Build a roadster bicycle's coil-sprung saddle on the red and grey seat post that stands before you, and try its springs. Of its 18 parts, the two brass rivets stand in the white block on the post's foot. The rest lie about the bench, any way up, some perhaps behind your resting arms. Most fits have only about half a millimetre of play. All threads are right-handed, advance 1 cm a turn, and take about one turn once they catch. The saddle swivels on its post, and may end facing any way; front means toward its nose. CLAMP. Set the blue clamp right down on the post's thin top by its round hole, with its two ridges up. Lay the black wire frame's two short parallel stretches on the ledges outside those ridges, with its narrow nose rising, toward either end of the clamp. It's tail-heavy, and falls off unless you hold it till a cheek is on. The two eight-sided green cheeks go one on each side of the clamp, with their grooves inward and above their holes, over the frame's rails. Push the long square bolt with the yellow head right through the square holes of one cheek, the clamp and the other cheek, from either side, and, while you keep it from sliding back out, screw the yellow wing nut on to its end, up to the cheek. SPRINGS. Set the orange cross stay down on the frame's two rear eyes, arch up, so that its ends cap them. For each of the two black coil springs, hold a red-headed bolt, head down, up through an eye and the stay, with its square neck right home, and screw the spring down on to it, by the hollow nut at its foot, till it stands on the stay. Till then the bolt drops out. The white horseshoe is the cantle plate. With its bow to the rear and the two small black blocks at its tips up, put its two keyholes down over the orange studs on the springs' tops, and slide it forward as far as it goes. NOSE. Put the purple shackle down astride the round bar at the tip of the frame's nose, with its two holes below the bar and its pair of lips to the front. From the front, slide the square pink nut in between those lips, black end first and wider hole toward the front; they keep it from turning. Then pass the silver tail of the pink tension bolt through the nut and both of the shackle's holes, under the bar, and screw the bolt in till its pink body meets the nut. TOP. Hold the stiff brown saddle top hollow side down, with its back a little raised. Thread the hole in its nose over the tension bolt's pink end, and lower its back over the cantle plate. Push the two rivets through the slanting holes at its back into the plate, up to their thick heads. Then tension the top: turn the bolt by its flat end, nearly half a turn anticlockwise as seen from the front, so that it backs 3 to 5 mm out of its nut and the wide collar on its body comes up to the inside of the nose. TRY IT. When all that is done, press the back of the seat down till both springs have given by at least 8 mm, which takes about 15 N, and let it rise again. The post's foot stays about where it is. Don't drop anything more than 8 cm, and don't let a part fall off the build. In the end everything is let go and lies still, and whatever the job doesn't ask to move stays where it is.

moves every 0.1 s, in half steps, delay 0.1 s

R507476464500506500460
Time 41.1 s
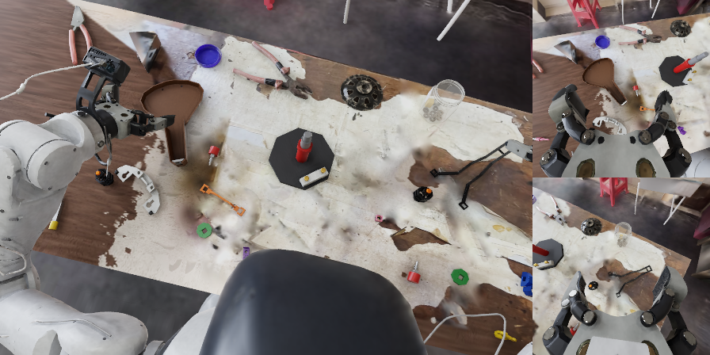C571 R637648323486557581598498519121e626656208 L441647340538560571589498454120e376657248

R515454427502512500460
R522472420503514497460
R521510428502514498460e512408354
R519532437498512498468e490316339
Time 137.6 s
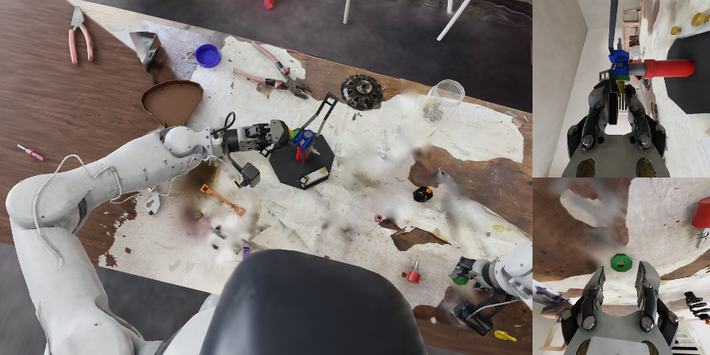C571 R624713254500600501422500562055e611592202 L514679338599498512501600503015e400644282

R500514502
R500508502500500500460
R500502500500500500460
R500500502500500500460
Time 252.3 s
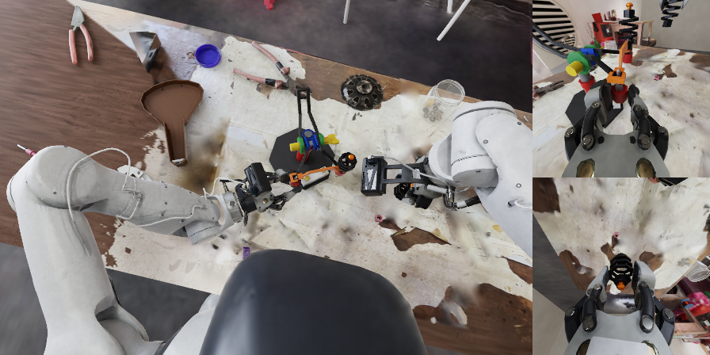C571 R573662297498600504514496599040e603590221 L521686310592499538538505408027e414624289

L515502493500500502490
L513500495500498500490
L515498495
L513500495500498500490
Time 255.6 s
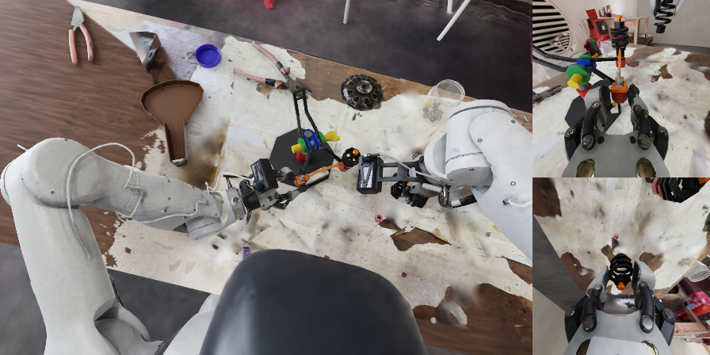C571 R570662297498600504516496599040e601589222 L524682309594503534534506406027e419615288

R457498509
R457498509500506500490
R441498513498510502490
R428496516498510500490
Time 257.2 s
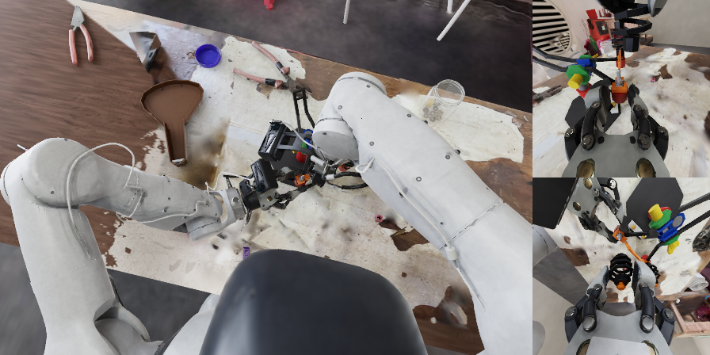C571 R528659307498600504538497592040e569583237 L524681309594503534534506406027e419615288

R480510504500504500490
R482508504e471496500
R484506503e471494498
R491504504500504498490
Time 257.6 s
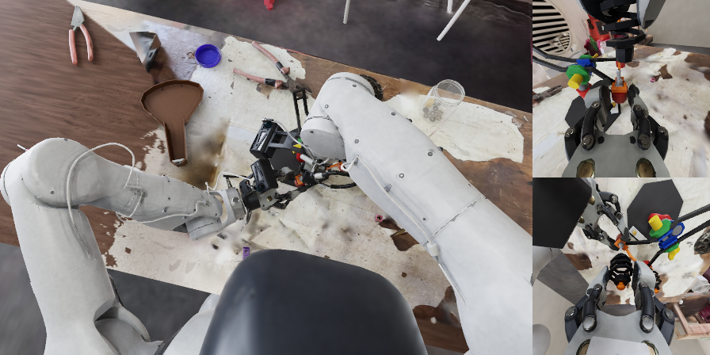C571 R524661307498600504540497592040e565583239 L524681309594503534534506406027e419615288

R489504504
R489504504
R490504502
R496502501
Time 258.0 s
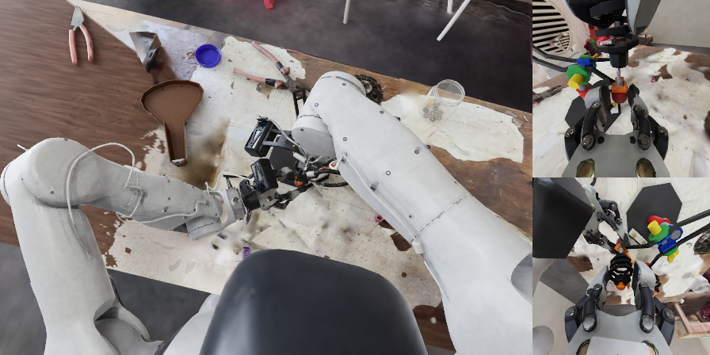C571 R522662308498600504541497591040e562583239 L524681309594503534534506406027e419615288

Re491496496
Re491496496
hold
hold
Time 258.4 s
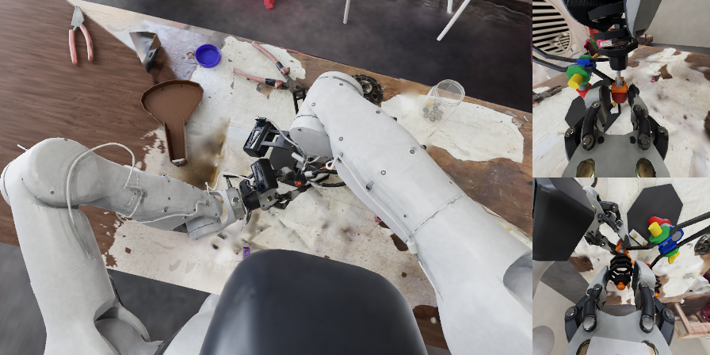C571 R521662308498600504541497591040e561583239 L524681309594503534534506406027e419615288

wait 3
R500504500
R500506500
R500504500
hold
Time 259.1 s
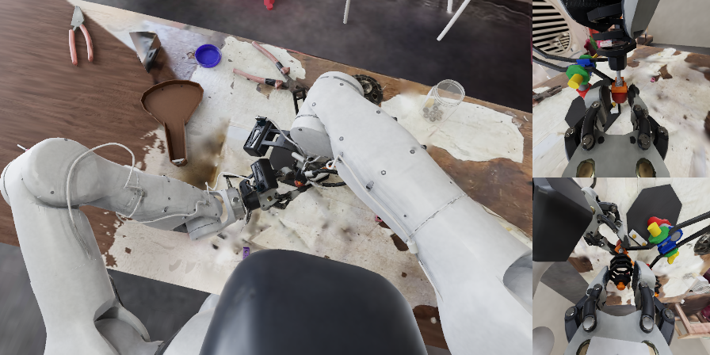C571 R521662308498600504541497591040e561583239 L524681309594503534534506406027e419615288

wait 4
R500508500
R500514500
R500512498
R500510500
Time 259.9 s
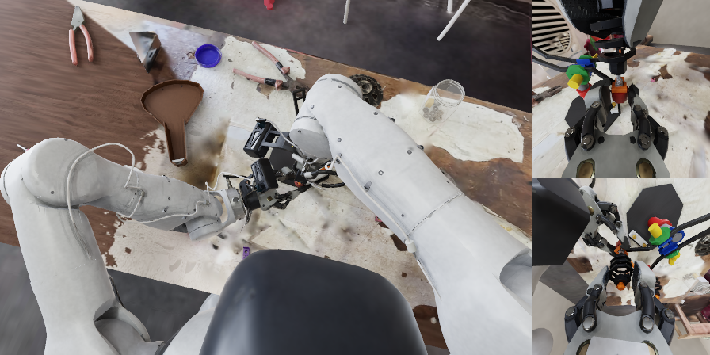C571 R521664308498600504541497591040e561583239 L524681309594503534534506406027e419615288

R500512500
R500512500
R500512500
R500514500
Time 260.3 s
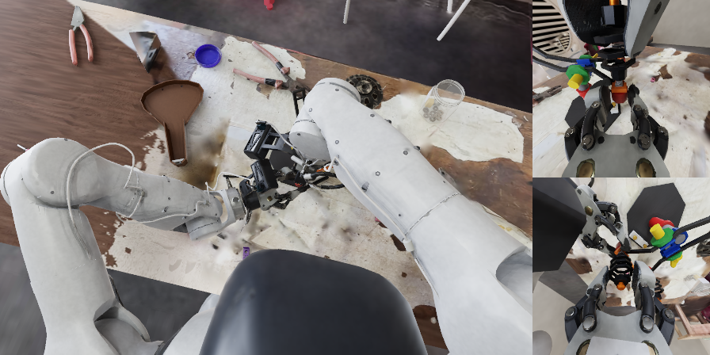C571 R521666309498600504541497591040e561583240 L524681309594503534534506406027e419615288

R500510500
R500504500
hold
hold
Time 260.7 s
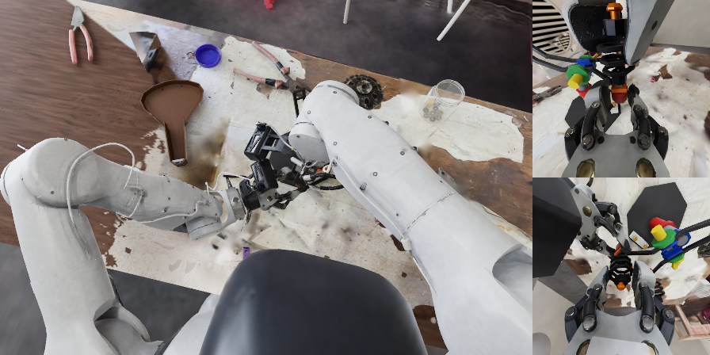C571 R521668308498600504541497591040e560584240 L524681309594503534534506406027e419615288

hold
R500500500500544502490
R500502500499588504490
R502500500498600502490
R502500500497600503490
R500498500497598505490e509502504
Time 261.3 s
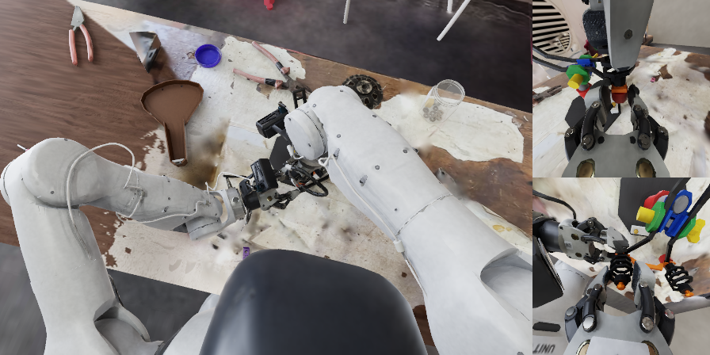C571 R522668309498600504587500550040e558583239 L524681309594503534534506406027e419615288

R500498500499598504490e520504506
R498500500499598506490
R500500500499598504490
R500500500497598505490
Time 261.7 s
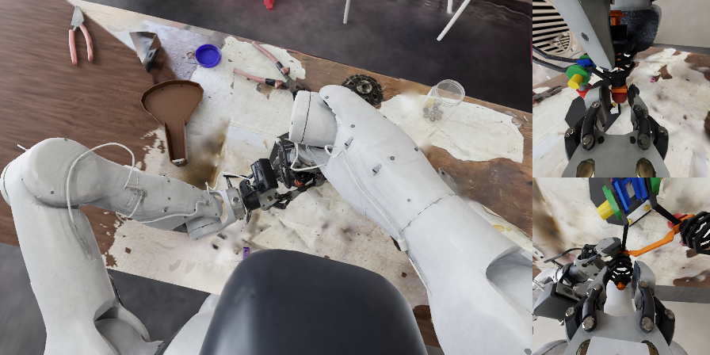C571 R522668309498600504597503476040e559583239 L524681309594503534534506406027e419615288

R500500500497598507490
R500500500499554504490
R502496502502524498490e452488478
R502496502
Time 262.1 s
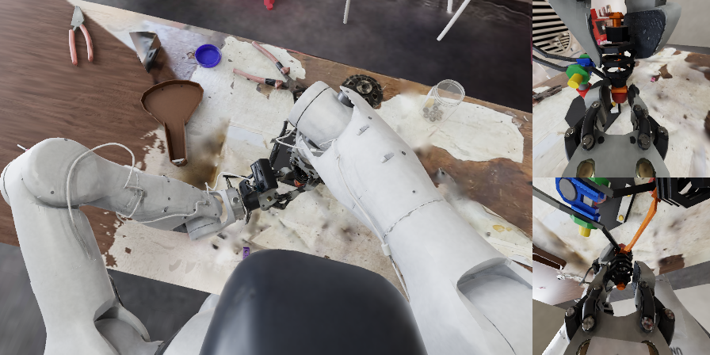C571 R522669308497600503573505432040e553581237 L524682309594503534534506406027e419615288

hold
hold
hold
R500498502500500502514
R500498502500500502511
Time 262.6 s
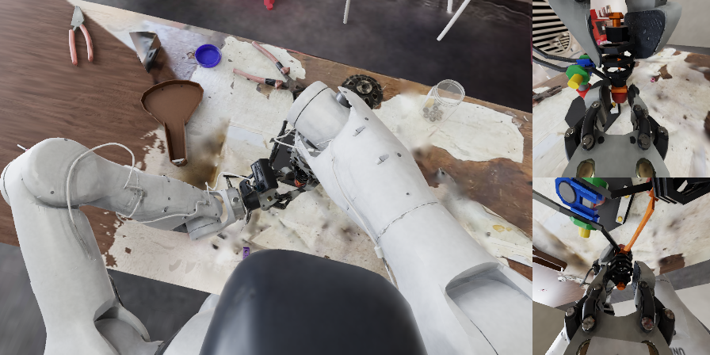C571 R522669308498600504572504431041e550581236 L524681309594503534534506406027e419615288

R500498500500500500509
hold
hold
hold
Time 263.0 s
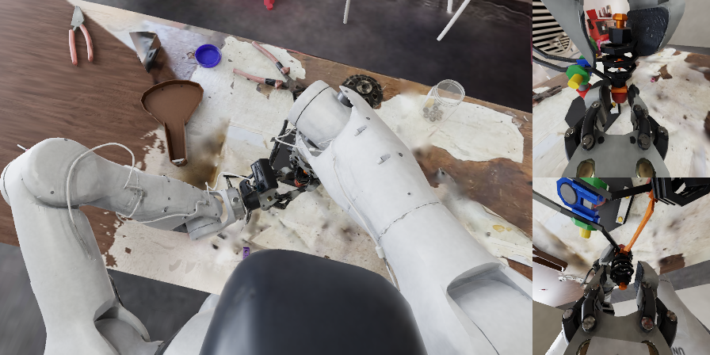C571 R522668309497600504572505431050e551581236 L524681309594503534534506406027e419615288

R500500500502456498500
R500500500503410495500
R493502495500392498500
R494502493499394496500
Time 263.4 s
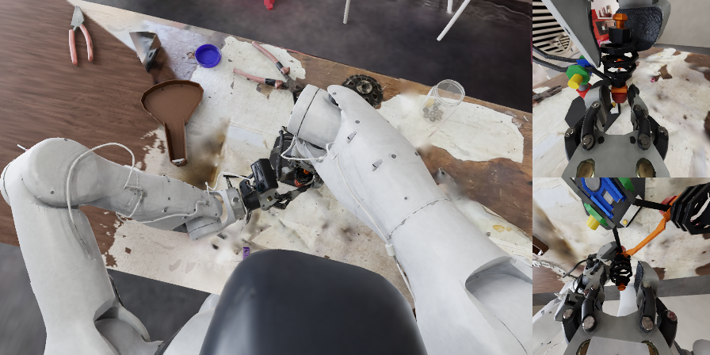C571 R522668309498600505594503467050e555582238 L524681309594503534534506406027e419615288

R499502496501398496500
R500502498501398496500e532512516
R499504496499398496500e537516519
R495504495499398496500
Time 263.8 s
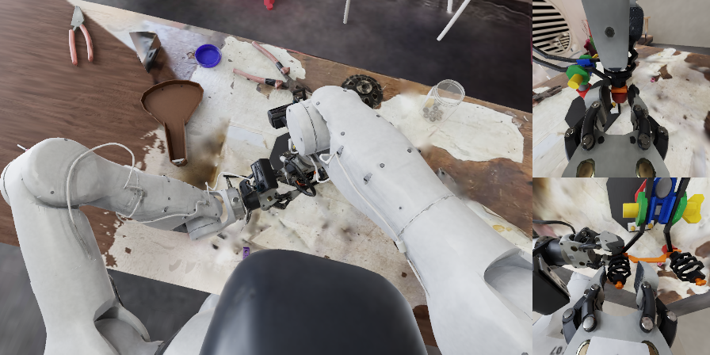C571 R522668309499600505590499545050e559583240 L524681309594503534534506406027e419615288

R498502498501398496500
R498502498501398496500
R497504497501398496500
R497504497500398498500e550532524
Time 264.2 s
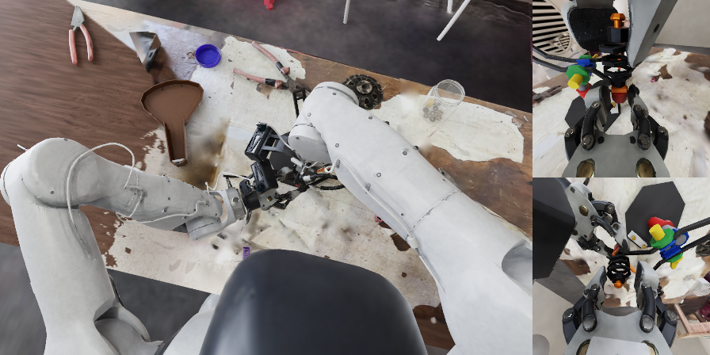C571 R522668309499600505532495595050e564585242 L524681309594503534534506406027e419615288

R497504497498444500460e543528521
R491504496499488504460
R495502497500498500460
R495502497498500500460
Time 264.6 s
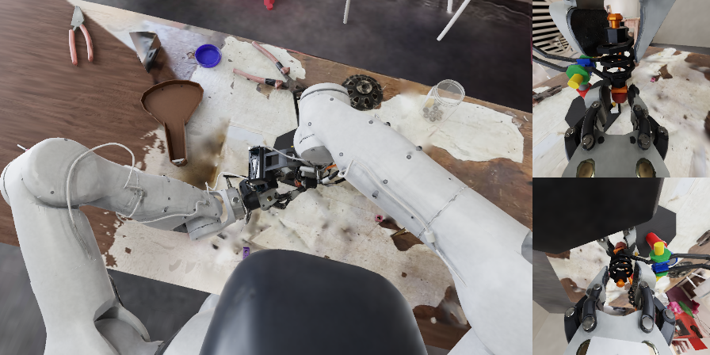C571 R522668309499600505498495600042e570589244 L524682309594503535534506406027e419615288

R496502499498500502460
R496502499499544504490
R496502499497590505490
R498500498497602505490
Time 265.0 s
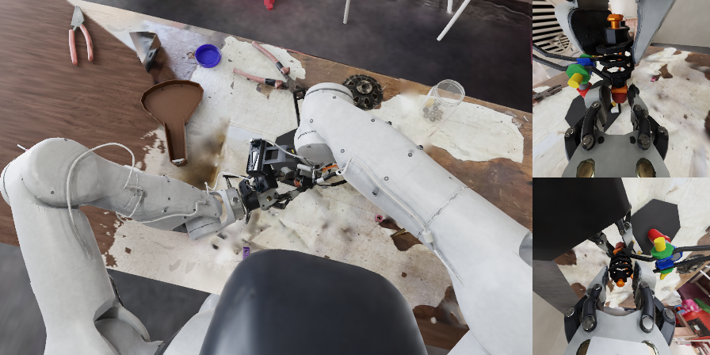C571 R522669309498600504522496598042e568588244 L524682309594503535534506406027e419615288

R498500498499602504490
R498502500499602504490
R498502500497602505490e498502502
R500500500500500500490 L504498499
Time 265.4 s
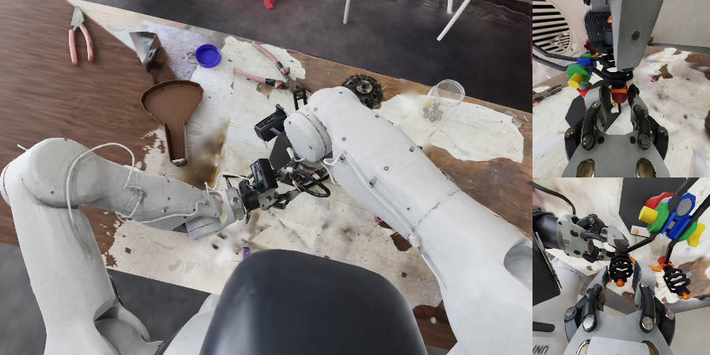C571 R521669309498600504589500545042e564586242 L523682309594503535534506406027e419615288

R500500500500500500490 L504498499
R500502500500530500490
R500500500500512500490
hold
